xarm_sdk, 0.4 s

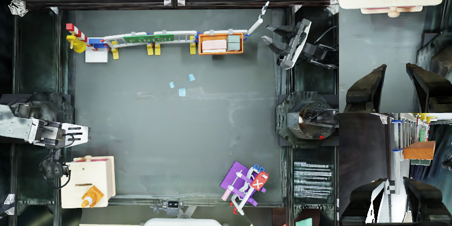R 270 -293 152, 37 93 0, -93 37 0, 25. L -51 304 138, -17 -1 -99, -5 100 0, 29. Camera 8 -8 853, 2 3 -100, 0 -100 -3
right.set_servo_cartesian([270.2, -292.5, 151.9, 99.3, 89.9, 167.3])
right.set_gripper_position(340)
left.set_servo_cartesian([-51.3, 304.1, 138.0, -179.9, -9.9, -177.1])
left.set_gripper_position(391)

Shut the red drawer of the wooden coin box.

finish()
